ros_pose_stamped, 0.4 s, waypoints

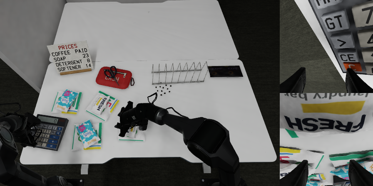R 293 106 71, 11 56 -82, -98 21 1, 52. L 214 568 37, -9 43 -90, -48 -81 -34, 51. Camera 14 -7 861, 48 2 -88, 0 -100 -2
right_pose: {position: {x: 0.2934, y: 0.1056, z: 0.0706}, orientation: {x: -0.600, y: 0.743, z: 0.190, w: 0.229}}
right_gripper: {position: 0.0517}
left_pose: {position: {x: 0.2144, y: 0.5677, z: 0.0375}, orientation: {x: -0.946, y: 0.235, z: 0.098, w: 0.202}}
left_gripper: {position: 0.0513}

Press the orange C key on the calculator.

right_pose: {position: {x: 0.2964, y: 0.1023, z: 0.0430}, orientation: {x: -0.603, y: 0.740, z: 0.191, w: 0.228}}
right_gripper: {position: 0.0520}
left_pose: {position: {x: 0.2190, y: 0.5513, z: 0.0650}, orientation: {x: -0.948, y: 0.235, z: 0.095, w: 0.195}}
left_gripper: {position: 0.0518}
